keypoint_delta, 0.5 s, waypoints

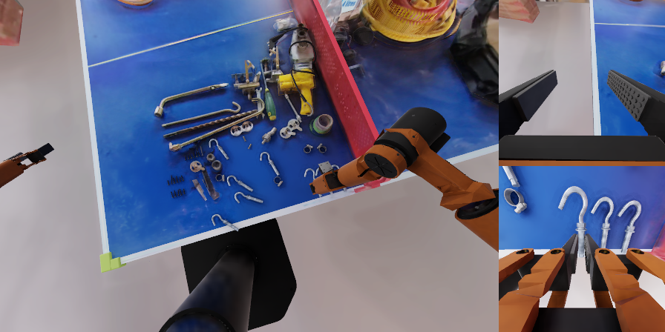R 174 605 71, 0 100 1, 96 0 28, 9. L -630 504 168, -20 71 68, 95 -2 30, 72. Base. Camera 651, -5 97 23, 100 5 0

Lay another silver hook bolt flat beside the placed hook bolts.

R500528498504499499495499497 L500500500500500500500500500
